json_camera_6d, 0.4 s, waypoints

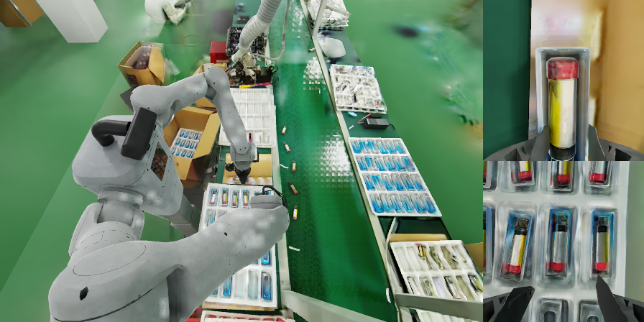R 65 217 695, 1 33 94, 100 2 -2, 44. L 6 93 988, 1 51 86, -3 -86 51, 25. Camera 917, -1 -52 -86
{"right": {"position": [0.065, 0.217, 0.695], "rotation": [0.030, -0.945, 0.327, 0.999, 0.024, -0.024], "gripper": 0.044}, "left": {"position": [0.006, 0.093, 0.988], "rotation": [-0.999, 0.033, -0.006, -0.031, -0.857, 0.514], "gripper": 0.025}}

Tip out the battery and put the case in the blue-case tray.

{"right": {"position": [0.064, 0.218, 0.695], "rotation": [0.032, -0.944, 0.328, 0.999, 0.025, -0.023], "gripper": 0.044}, "left": {"position": [0.007, 0.075, 0.958], "rotation": [-0.994, 0.067, -0.091, -0.105, -0.854, 0.509], "gripper": 0.014}}
